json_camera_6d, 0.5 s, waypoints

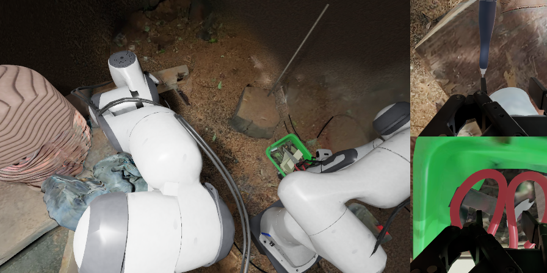R 546 195 1144, -8 27 96, -75 62 -24, 50. L -258 -80 857, -12 36 92, -99 3 -14, 54. Camera 1186, 0 -44 -90
{"right": {"position": [0.546, 0.195, 1.144], "rotation": [0.658, 0.736, -0.157, -0.748, 0.619, -0.239], "gripper": 0.050}, "left": {"position": [-0.258, -0.080, 0.857], "rotation": [0.075, 0.933, -0.352, -0.989, 0.026, -0.144], "gripper": 0.054}}

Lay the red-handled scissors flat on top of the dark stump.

{"right": {"position": [0.544, 0.197, 1.145], "rotation": [0.643, 0.750, -0.155, -0.762, 0.604, -0.234], "gripper": 0.050}, "left": {"position": [-0.242, -0.059, 0.844], "rotation": [0.006, 0.913, -0.407, -0.996, -0.033, -0.088], "gripper": 0.055}}
